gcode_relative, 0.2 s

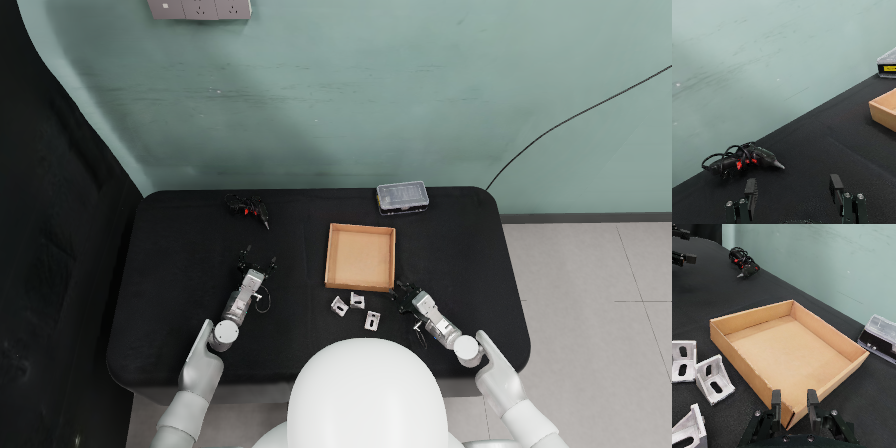R 476 -162 83, 77 59 -26, 64 -73 24, 24. L 579 224 96, 95 -30 -12, -32 -89 -33, 70. Camera -5 44 1288, 50 -3 -87, -3 -100 2

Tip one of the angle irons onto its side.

T1 G91 G1 X-14.8 Y7.9 Z-2.9 A0.3 B2.5 C3.7 S24.3
